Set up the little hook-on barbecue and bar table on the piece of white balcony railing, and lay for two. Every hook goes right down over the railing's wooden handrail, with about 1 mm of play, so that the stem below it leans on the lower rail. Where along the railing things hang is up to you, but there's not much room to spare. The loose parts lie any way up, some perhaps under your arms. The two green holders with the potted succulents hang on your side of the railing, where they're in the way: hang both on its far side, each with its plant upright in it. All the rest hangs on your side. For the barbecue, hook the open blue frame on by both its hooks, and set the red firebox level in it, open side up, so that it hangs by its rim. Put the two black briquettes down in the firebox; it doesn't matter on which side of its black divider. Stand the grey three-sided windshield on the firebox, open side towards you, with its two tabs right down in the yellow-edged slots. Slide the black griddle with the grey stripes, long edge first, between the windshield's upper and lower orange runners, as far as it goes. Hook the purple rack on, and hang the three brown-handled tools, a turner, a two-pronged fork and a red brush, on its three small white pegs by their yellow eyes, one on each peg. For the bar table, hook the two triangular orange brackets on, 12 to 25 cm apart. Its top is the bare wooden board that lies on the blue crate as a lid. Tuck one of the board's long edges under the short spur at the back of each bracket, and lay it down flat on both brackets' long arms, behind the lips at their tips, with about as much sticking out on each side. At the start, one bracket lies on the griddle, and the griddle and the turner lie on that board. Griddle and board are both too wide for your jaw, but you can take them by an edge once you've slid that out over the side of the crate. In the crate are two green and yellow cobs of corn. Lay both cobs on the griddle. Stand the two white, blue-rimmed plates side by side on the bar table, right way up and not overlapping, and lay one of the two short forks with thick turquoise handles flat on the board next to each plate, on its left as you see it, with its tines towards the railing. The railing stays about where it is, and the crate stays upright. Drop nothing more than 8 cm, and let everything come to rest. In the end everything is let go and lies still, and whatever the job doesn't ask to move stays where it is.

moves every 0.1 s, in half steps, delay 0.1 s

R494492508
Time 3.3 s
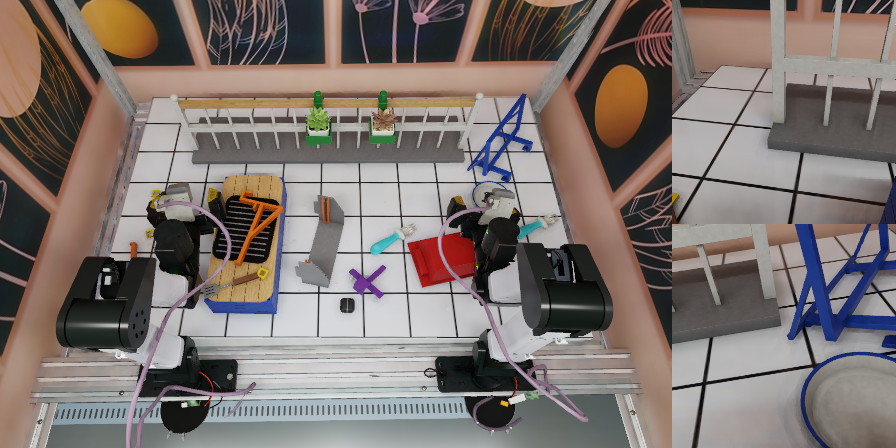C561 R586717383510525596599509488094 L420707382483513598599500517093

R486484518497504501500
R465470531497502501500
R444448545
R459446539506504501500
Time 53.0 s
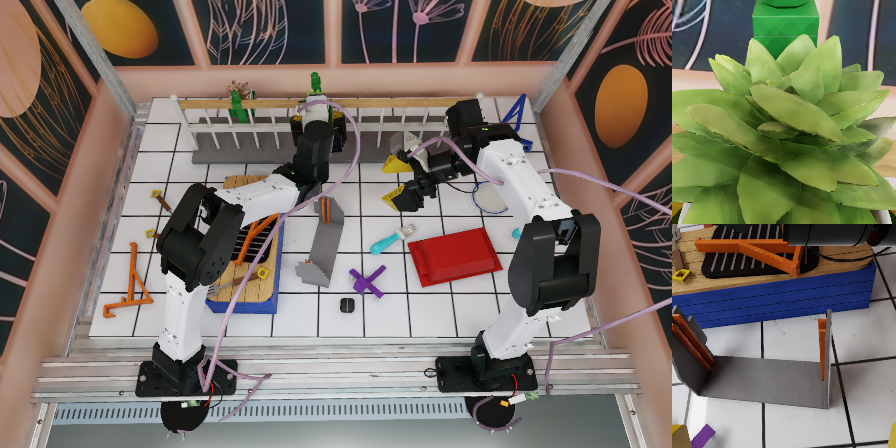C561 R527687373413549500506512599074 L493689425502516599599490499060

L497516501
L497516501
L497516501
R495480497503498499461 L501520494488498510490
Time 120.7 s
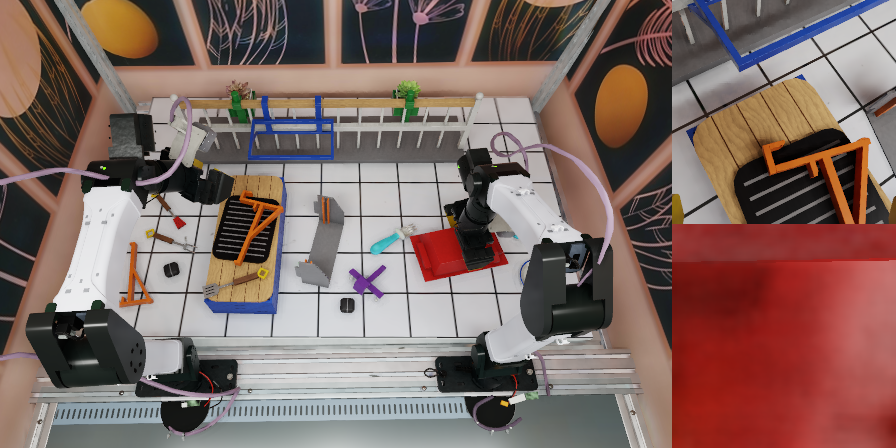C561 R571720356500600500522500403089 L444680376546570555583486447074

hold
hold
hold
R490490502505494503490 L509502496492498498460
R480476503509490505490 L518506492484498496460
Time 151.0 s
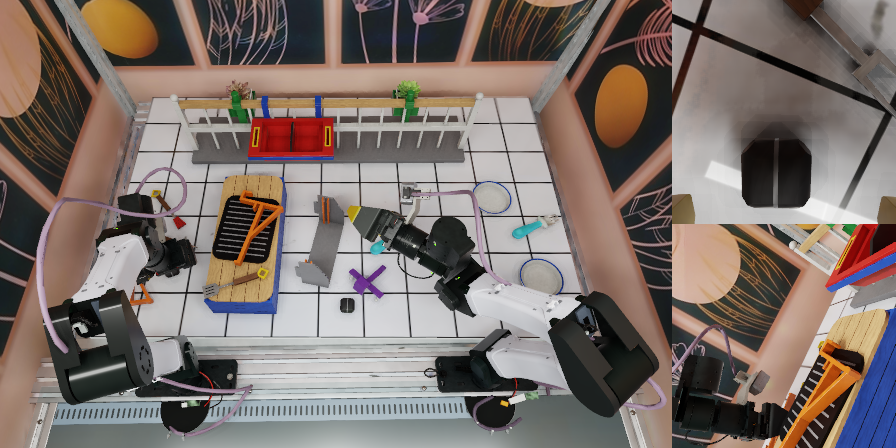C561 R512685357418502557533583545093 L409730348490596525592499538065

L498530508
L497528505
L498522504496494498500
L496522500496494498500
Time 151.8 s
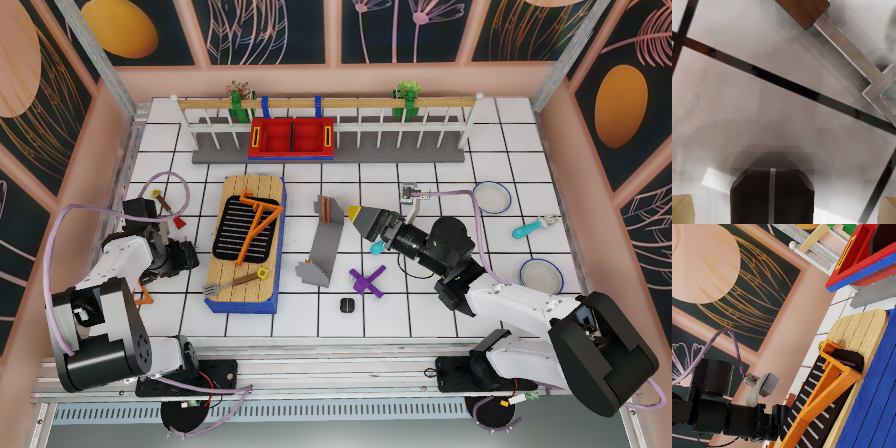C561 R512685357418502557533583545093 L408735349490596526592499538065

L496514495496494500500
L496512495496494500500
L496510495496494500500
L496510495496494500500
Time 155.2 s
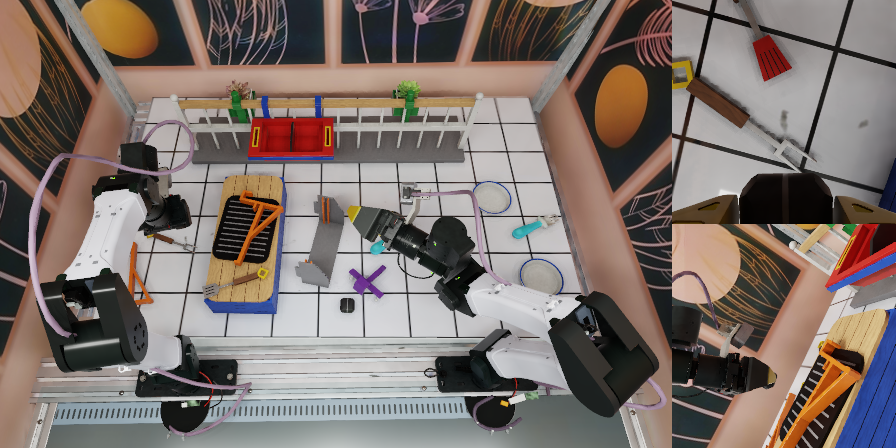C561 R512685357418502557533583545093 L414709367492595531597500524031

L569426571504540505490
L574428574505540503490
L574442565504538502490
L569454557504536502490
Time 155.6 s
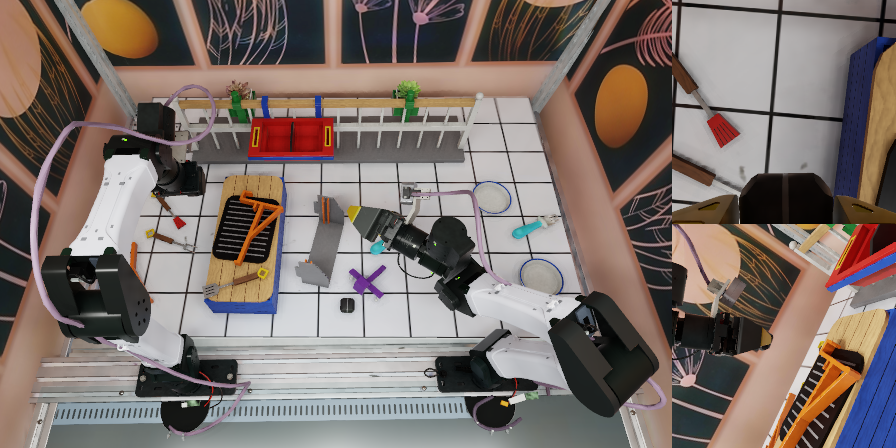C561 R512685357418502557533583545093 L423698379495593537600502508031

L565464548502532501490
L569468548504532502490
L574468553504532500490
L576470552506534501490
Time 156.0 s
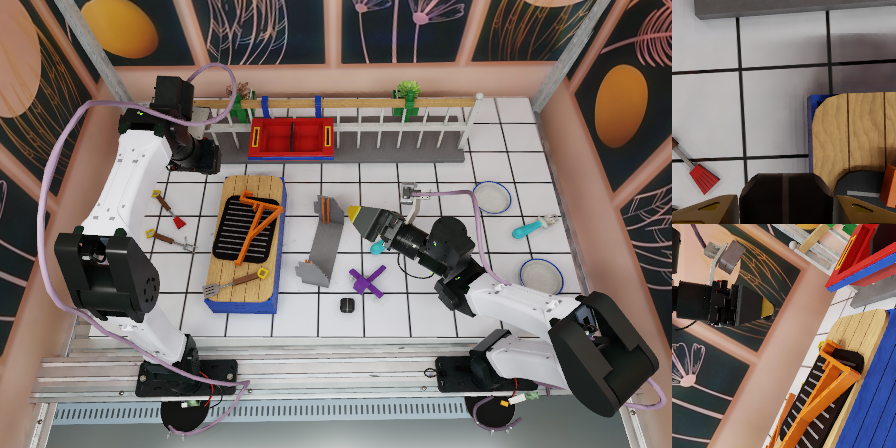C561 R512685357418502557533583545093 L433690391499591541600504493031

L578476553506534501490
L580482554508534502490
L581484552508532502490
L582488555508532502490
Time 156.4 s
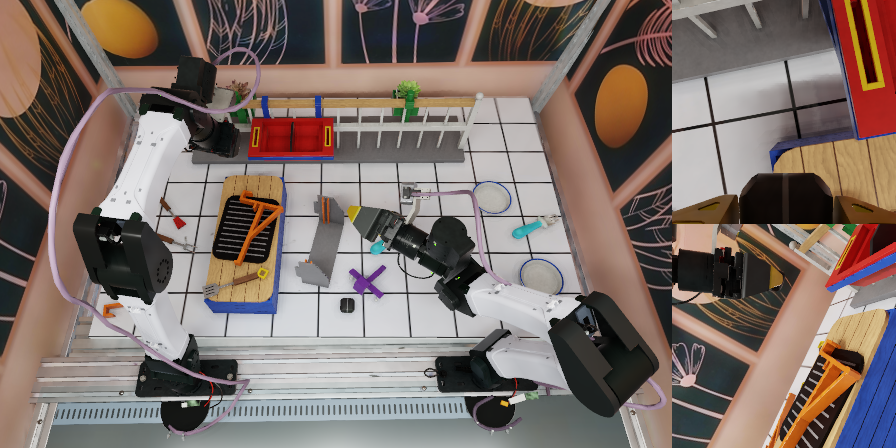C561 R512685357418502557533583545093 L443686401503589545598506480031

L583492556511532501490
L583494556512532502490
L584500559514530503490
L586498569520530501490
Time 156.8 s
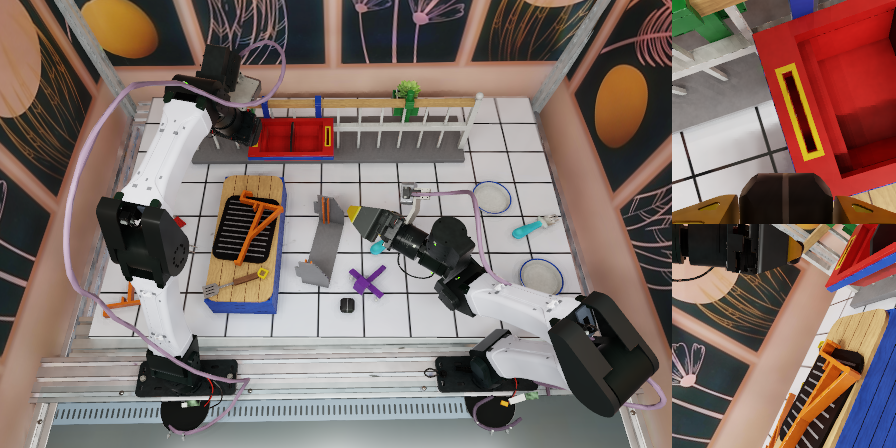C561 R512685357418502557533583545093 L452686408507588547595509470031

L580496570522526501490
L566506567522522501490
L554510561521518502490
L542508552520514501490
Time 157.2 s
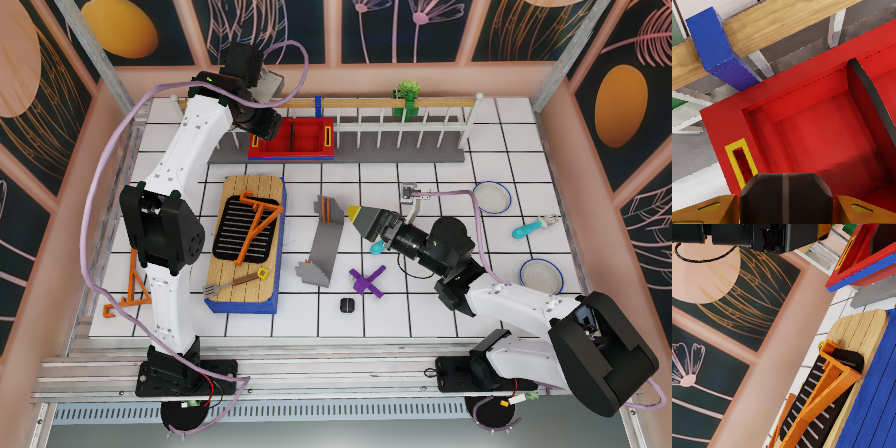C561 R512685357418502557533583545093 L462689417511585551591512460031

L532512538513512500490
L525512525509510500490
L521514516506508501490
L518520512504508502490
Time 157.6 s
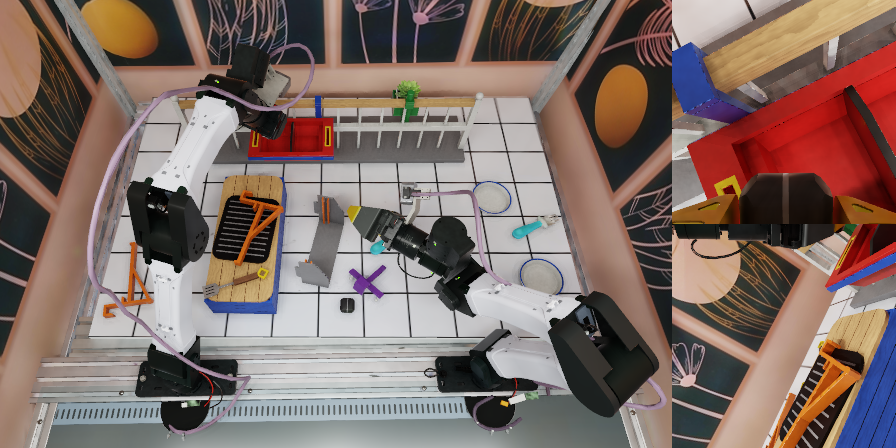C561 R512685357418502557533583545093 L464691420512584553589514458031

L519528508502508501490
L517532507501508503490
L518532505499506502490
L519524508502506501490
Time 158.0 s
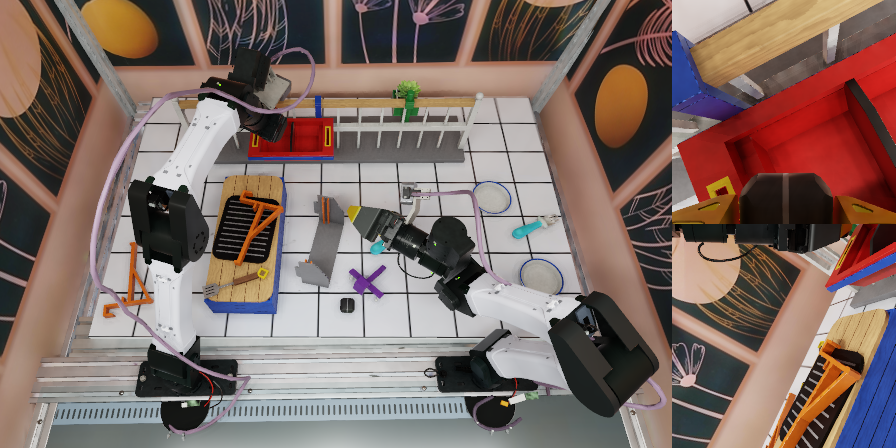C561 R512685357418502557533583545093 L464694420511585552589514457031

L519518508503506499490
L519518508502506501490
L519512508504506500490
L520510509504506500490
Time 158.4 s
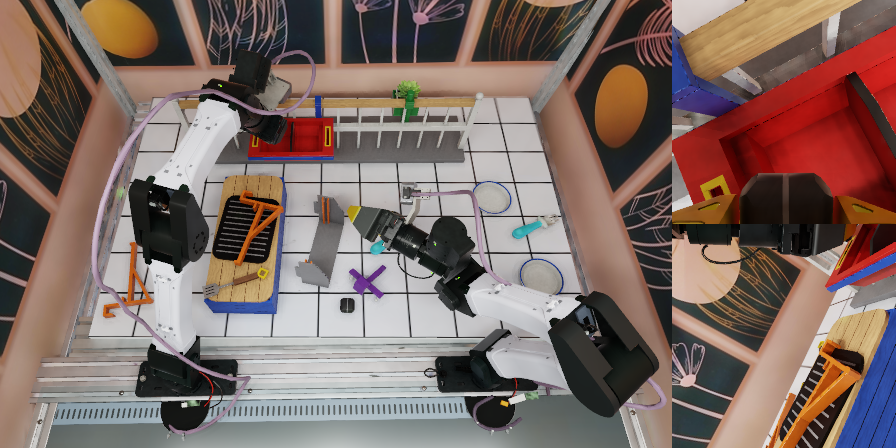C561 R512685357418502557533583545093 L464695419511585551589514457031

L518510509504506500490
L519508508504506500490
L517508507503506499490
L512508504
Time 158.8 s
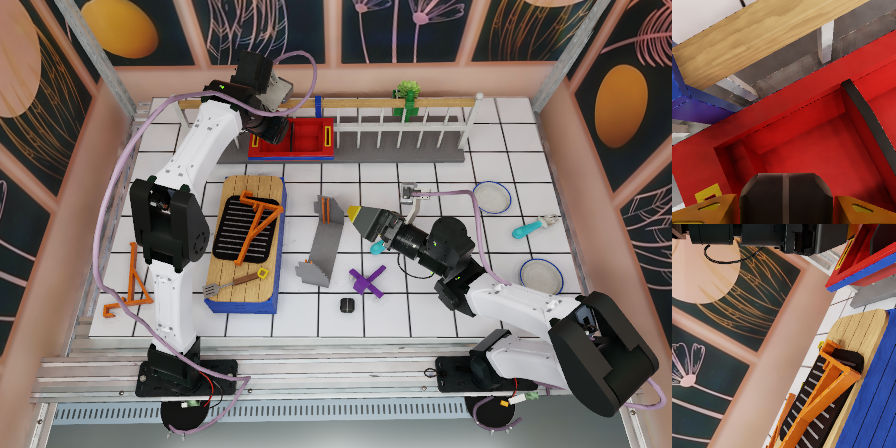C561 R512685357418502557533583545093 L465696420512585552589515456031

L506506506
L503506504
L502506501
hold
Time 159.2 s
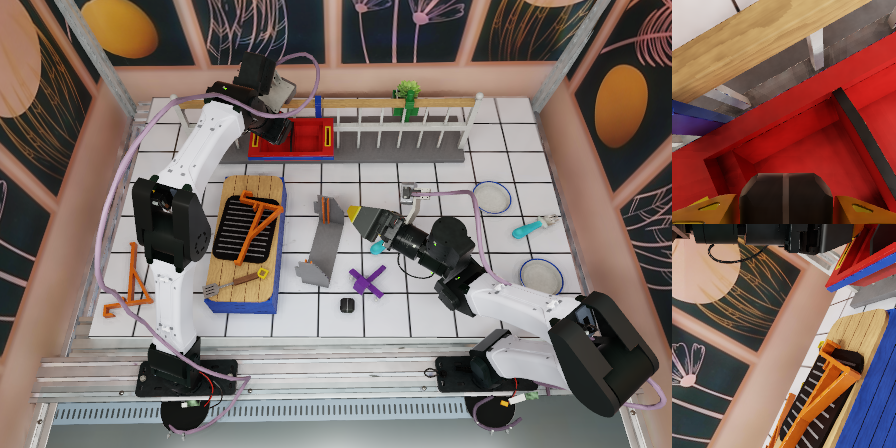C561 R512685357418502557533583545093 L466697421512584552588515455031

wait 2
L500502500
L500504500
L500512500
L500518500
L500520500
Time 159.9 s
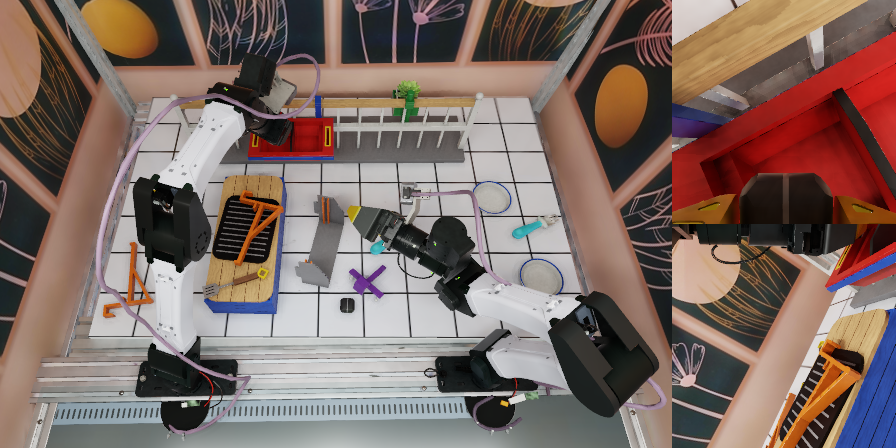C561 R512685357418502557533583545093 L466698421512585552588515455031

L501510503
L503506504
L503508504
L501512503
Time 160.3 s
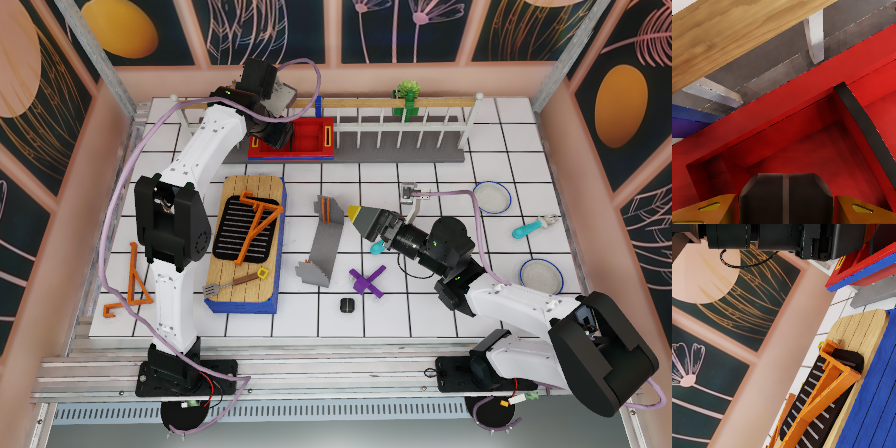C561 R512685357418502557533583545093 L467701421512585552588515455031

L502506501
hold
hold
hold
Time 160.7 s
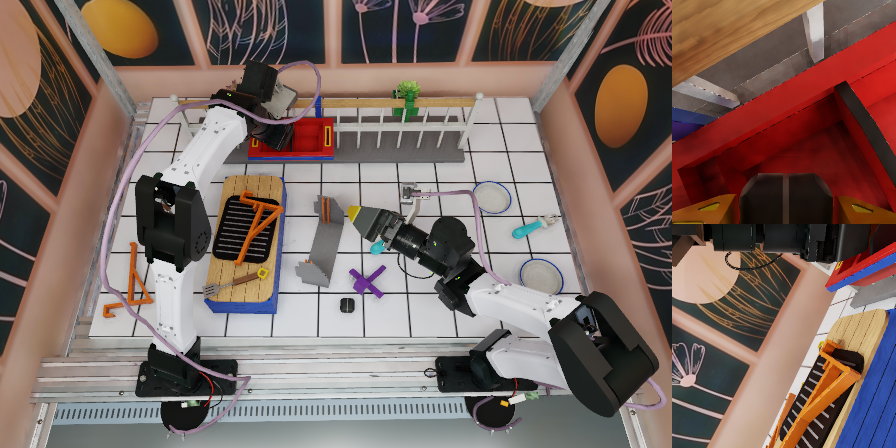C561 R512685357418502557533583545093 L467702421512585552588515455031

hold
L501500498502500501514
L501500498502500501507
hold
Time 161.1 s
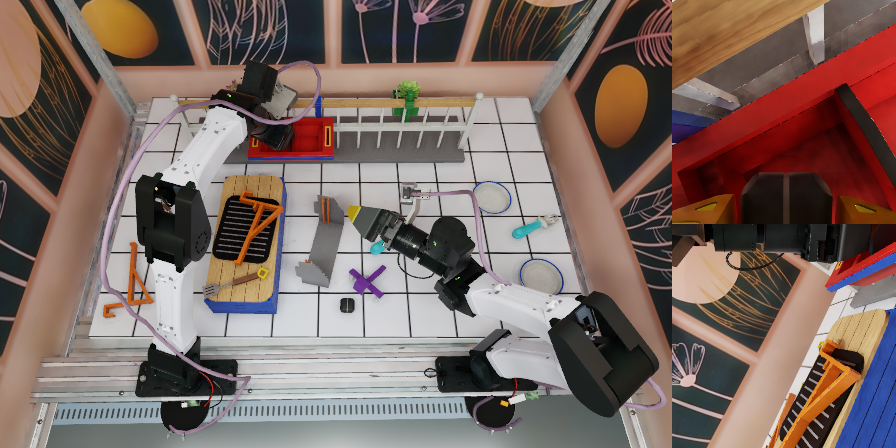C561 R512685357418502557533583545093 L467702421512584552588515455037

L500496496
L500494496
L502494496
L500494496
L500494496
L502494496
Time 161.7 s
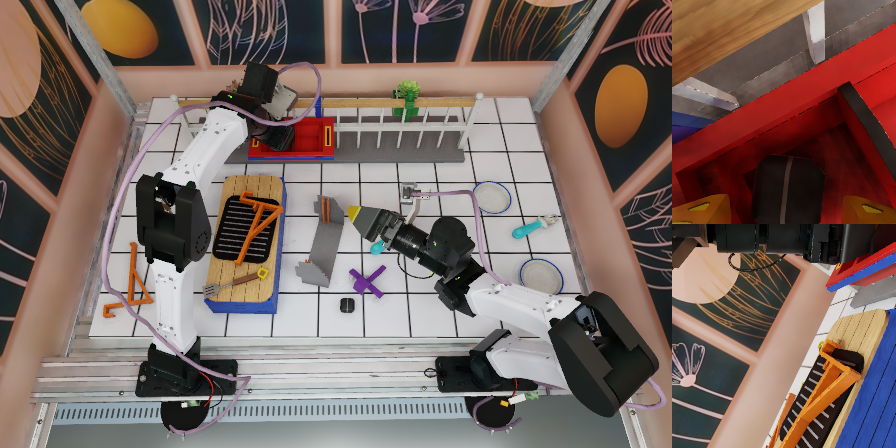C561 R512685357418502557533583545093 L467703421512584552588516455038

L502494496
L500494496
L500494496
L502494496
L502494496
L499494497
L502496496
L499494497
L499496497
L501496498
L499496497
L499496497
L499496497
L498496499
hold
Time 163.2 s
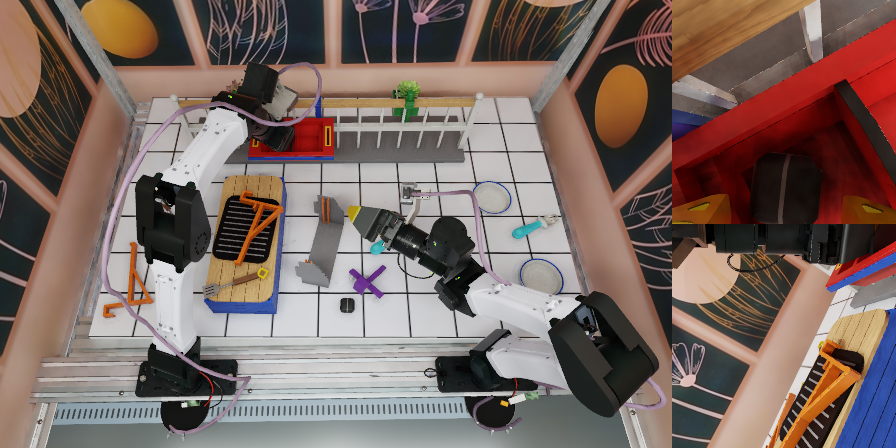C561 R512685357418502557533583545093 L467702421512584552588516455038

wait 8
R502496508501502494500 L497492494497500501500
R508492515501504489500 L496486486
R519494528501508480500 L496466482
R529490538500512475500 L496448482
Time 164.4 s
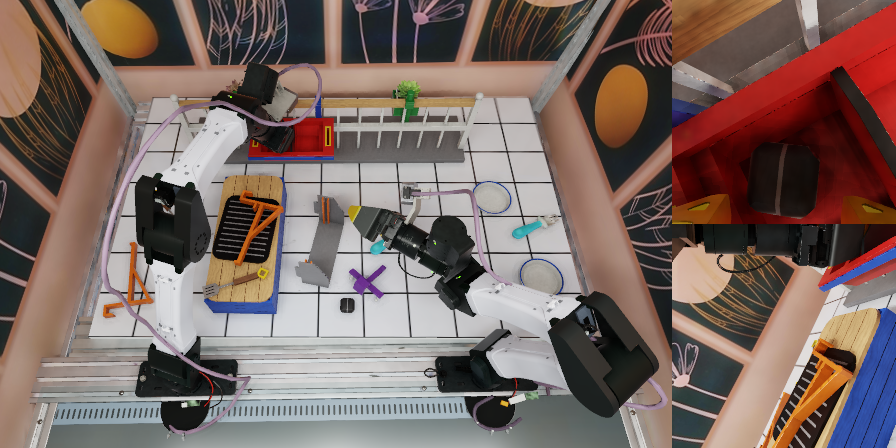C561 R513686358419505558536582544093 L466703419511586551588516454038

R543488546501516469500 L496434482
R553494549499518463500 L496424482
R561502551497522460500 L498428478505498498500
R566506554494524456500 L500436475505494498500
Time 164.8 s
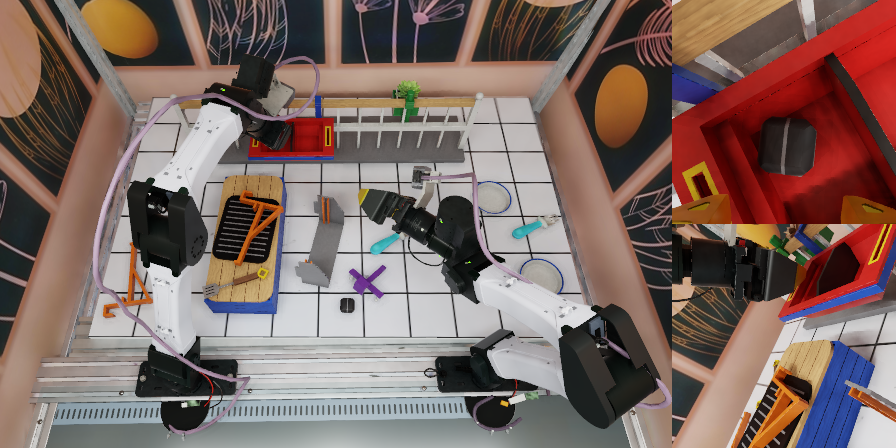C561 R521684367426514566551576540093 L465694416511586550588516454038

R546508533495516468500 L501458482504494497500
R551508536495518468500 L509482466499490497500
R557510542494522465500 L512500452497482496500
R560502548494522465500 L524506434498478495519
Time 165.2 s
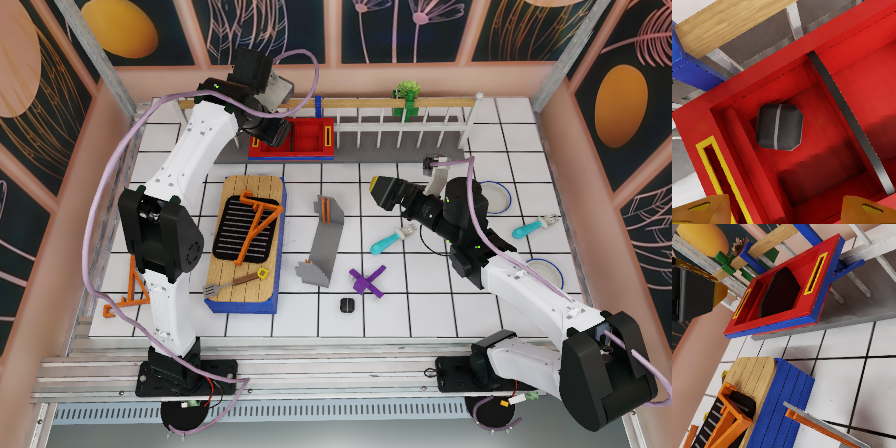C561 R529685373436526572565568534093 L467688411512585551588515455038

R559498550496522466500 L536504429504474493519
R544508537495516472500 L533498452509474491511
R533512522493510478500 L529498459512472490500
R525506513495506484500 L524502459510470490500
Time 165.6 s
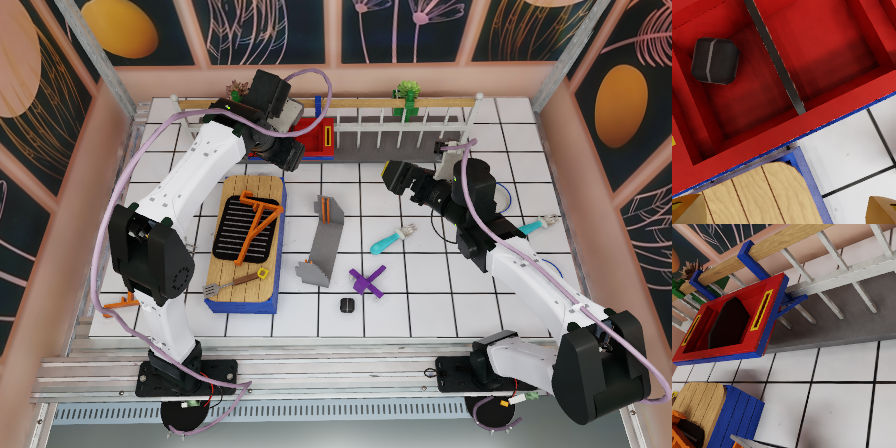C561 R536683380447533578576559526093 L473689397511587549590512459056

R521496511498504487500 L526508448506470492500
R515492510500504491500 L520506467506476492500
R510492507499502493500 L519506465506476494500
R506496506498502495500 L514512457504474497500
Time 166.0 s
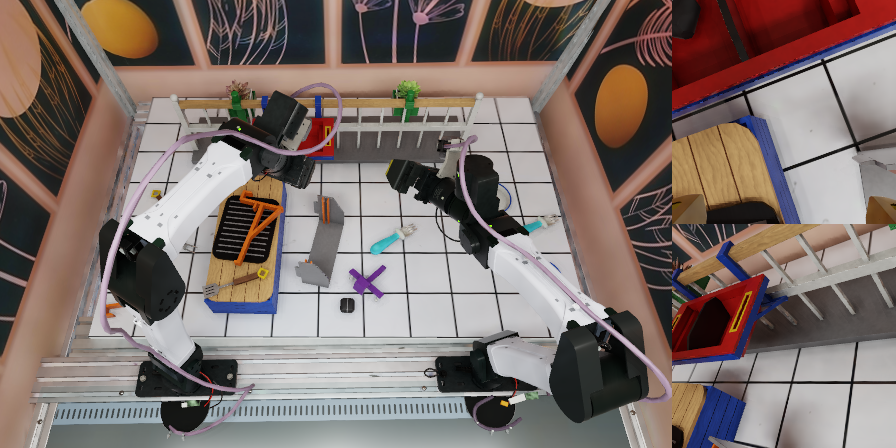C561 R539684381450536579579556525093 L478689386509586550593510466056

R506494506 L515518442501474498500
R503494506 L515514451501478498500
R503492506 L510516447500476500500
R504494505 L506520442499474502500
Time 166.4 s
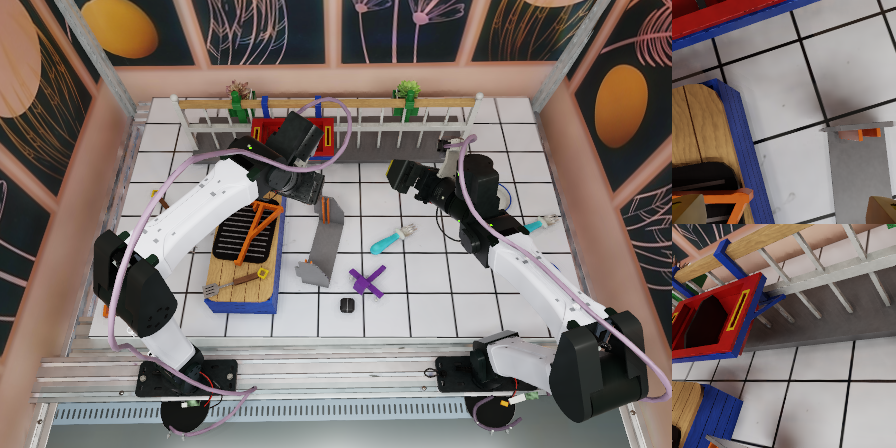C561 R539684381450537578579556524093 L482690377509586550595508470056

R504498502 L506526429495472504500
R504504502 L502522445498478504500
L502518446498476504500
L502518442501472503500
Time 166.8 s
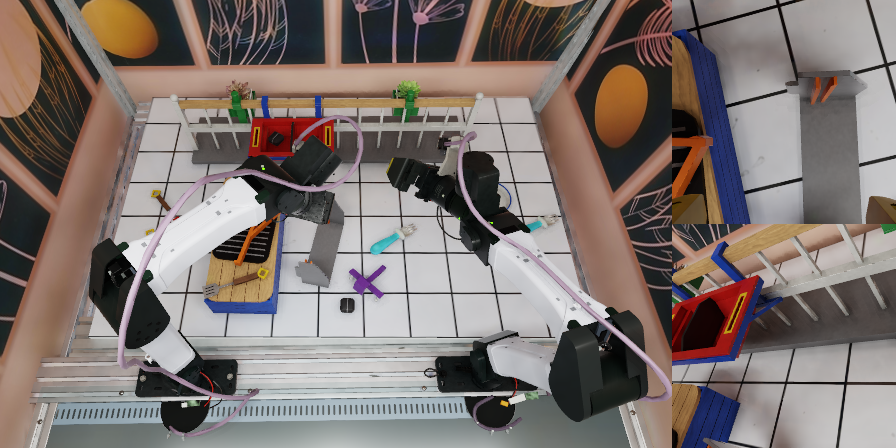C561 R540683382451538579580555524093 L487691366507587549597506475056

L507520431501472503500
L516522423501472503500
L515520426501470503500
L512520431500470504500
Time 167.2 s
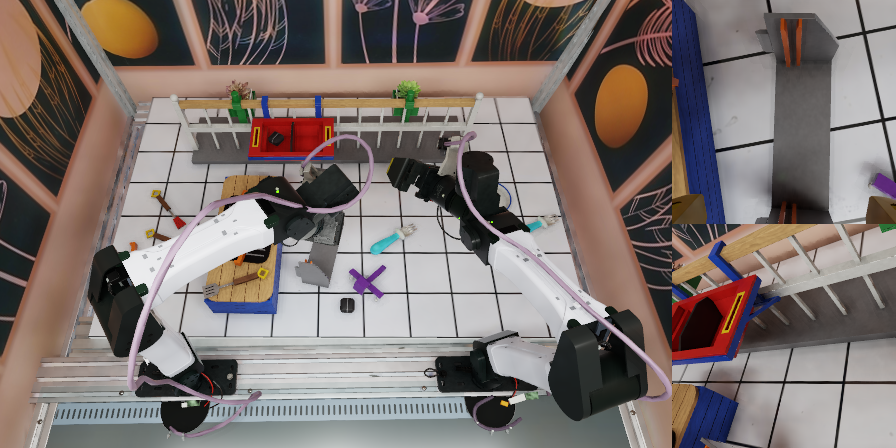C561 R540684382451538579581554523093 L492691353505587549598504482056

L516518436501470503500
L525516441504472502500
L535512444504472500500
L528512469505476503500
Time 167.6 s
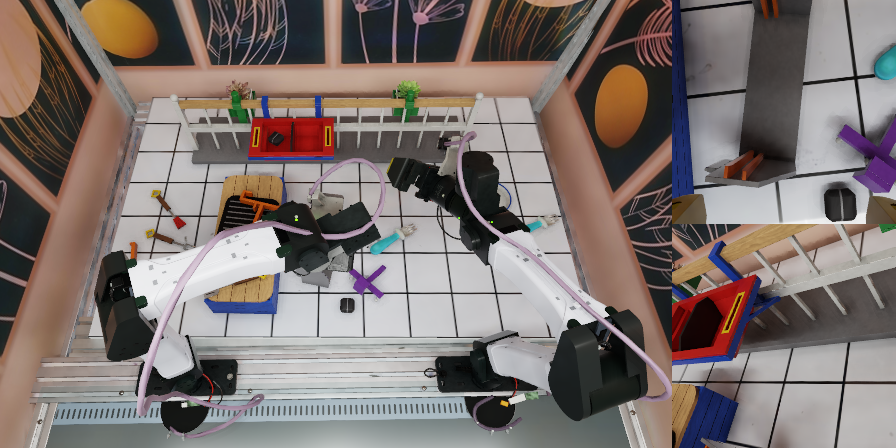C561 R540684382451538579581554523093 L498692340505588548599501489056

L524530472504476505500
L521548466505478507500
L524554459505480507500
L531572460506486506500
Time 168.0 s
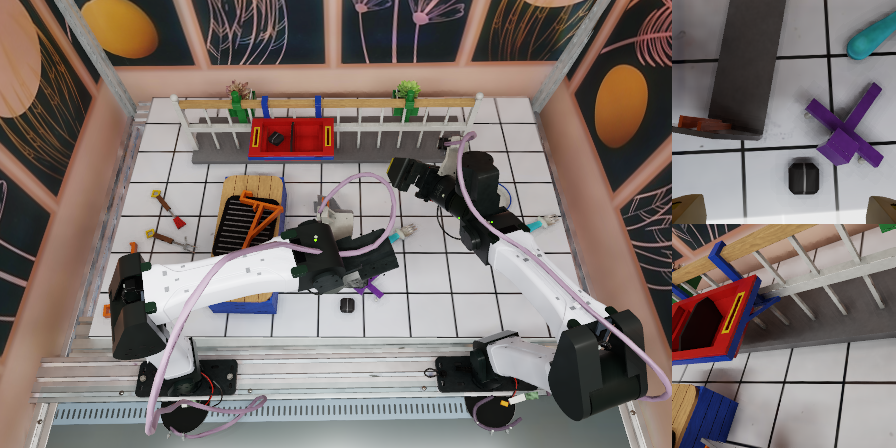C561 R540684382451538579581554523093 L504693332506588548600496495056

L526590473506486506500
L524604481507486504500
L523586494508486502500
L522582498508488502500
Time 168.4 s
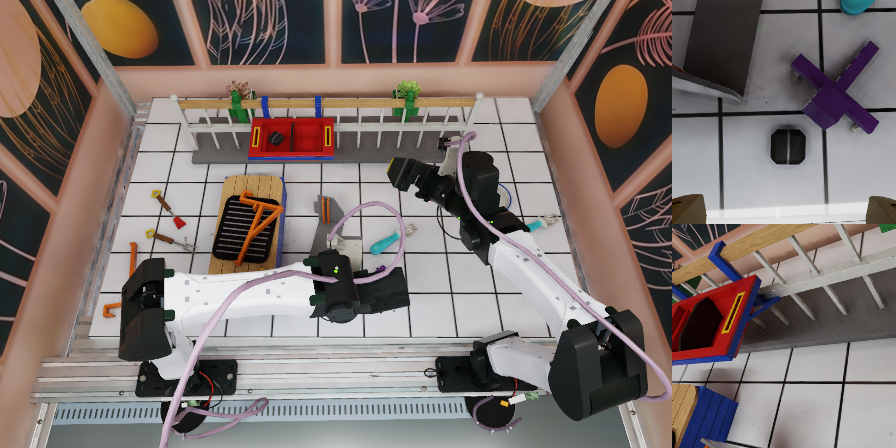C561 R540684382452538579581554523093 L507702324505588547600496497056

L517578502508490502500
L509582500506492506500
L507580499507492508500
L506570501508492506500
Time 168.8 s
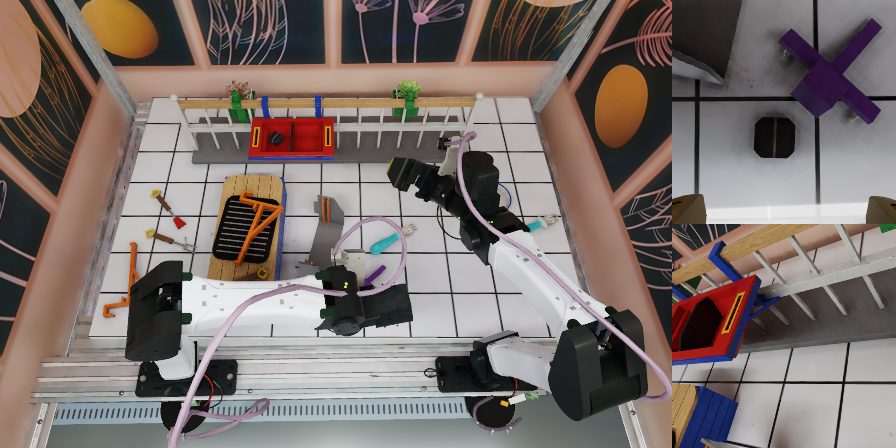C561 R540684382452538579581554523093 L510710322505588547600495499056

L504558505508494506500
L497554505507494508500
L492550507509494509500
L488552505508494511500
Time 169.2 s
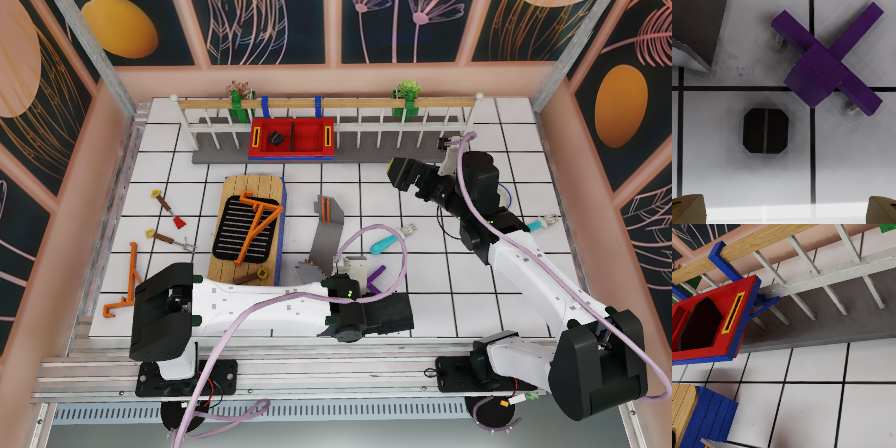C561 R540684382452538579581554523093 L511714321506588547600493499056

L485554503507494513500
L486552504507494513500
L486550504507496513500
L488546505507496513500
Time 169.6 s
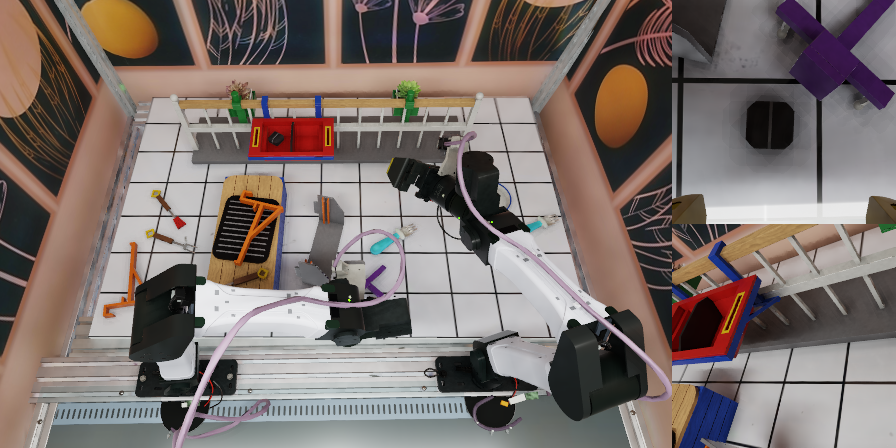C561 R540684382452538579581554523093 L510716320506588547600494499056

L489542508507496513500
L490538510507494513500
L490538510507494513500
L488538510507494513500
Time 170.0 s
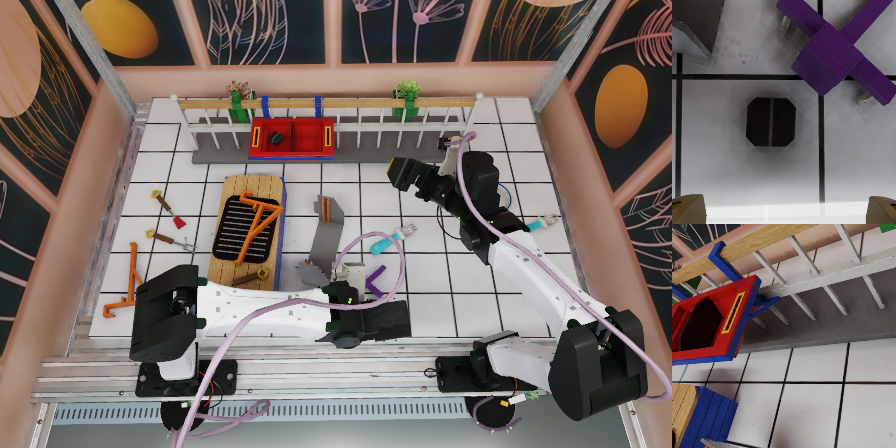C561 R540684382451538579581554523093 L510717319506588546600494499056

L488536510507494513500
L489530508506496510500
L492518507506498506500
L495506504
